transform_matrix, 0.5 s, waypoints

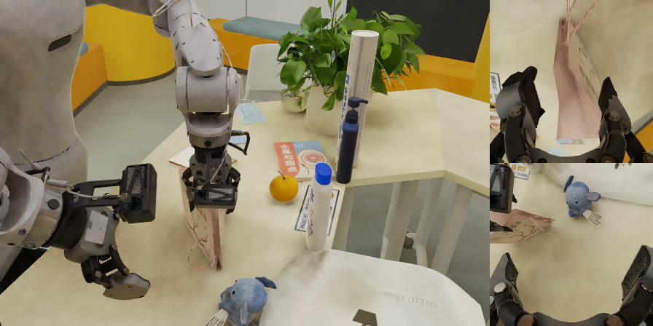R 453 -306 242, 54 54 -65, 35 -84 -41, 121. L 450 -63 149, -1 -1 -100, -95 -31 1, 65. Camera 719 -693 656, -26 82 -51, 95 30 0
right matrix: 0.769 0.349 0.536 0.453 0.010 -0.844 0.536 -0.306 0.640 -0.406 -0.653 0.242; gripper: 0.121
left matrix: 0.311 -0.950 -0.005 0.450 -0.950 -0.311 -0.006 -0.063 0.004 0.007 -1.000 0.149; gripper: 0.065

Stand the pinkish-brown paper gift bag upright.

right matrix: 0.769 0.350 0.535 0.453 0.013 -0.845 0.534 -0.306 0.639 -0.404 -0.654 0.242
left matrix: 0.310 -0.951 0.003 0.451 -0.951 -0.310 0.003 -0.061 -0.002 -0.004 -1.000 0.129; gripper: 0.064
